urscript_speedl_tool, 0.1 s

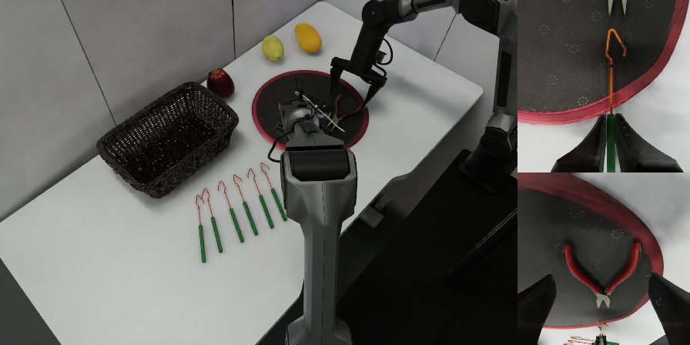R 240 796 760, -18 94 -29, 83 -1 -56, 87. L 118 804 588, 19 94 27, 83 -1 -56, 7. Camera 839, 1 84 55, 100 -1 0

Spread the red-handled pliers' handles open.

speedl(in_tool([0.000, 0.000, 0.000, 0.00, 0.00, 0.00]), a=5) # right
rq_move(29) # right
speedl(in_tool([0.020, 0.001, 0.013, 0.00, 0.00, 0.00]), a=5) # left
rq_move(255) # left
